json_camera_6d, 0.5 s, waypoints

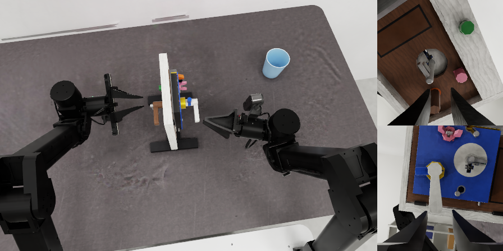R 51 -10 634, -99 -16 2, -2 23 97, 27. L -142 -66 683, 99 -10 3, -10 -98 -16, 23. Camera 747, -1 -35 -94
{"right": {"position": [0.051, -0.010, 0.634], "rotation": [0.158, -0.960, 0.231, -0.015, 0.231, 0.973], "gripper": 0.027}, "left": {"position": [-0.142, -0.066, 0.683], "rotation": [-0.042, -0.154, 0.987, -0.097, -0.983, -0.157], "gripper": 0.023}}

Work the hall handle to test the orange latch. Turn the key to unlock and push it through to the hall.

{"right": {"position": [0.047, -0.012, 0.630], "rotation": [0.174, -0.956, 0.235, -0.031, 0.233, 0.972], "gripper": 0.028}, "left": {"position": [-0.133, -0.054, 0.693], "rotation": [0.007, 0.226, 0.974, -0.095, -0.969, 0.226], "gripper": 0.024}}
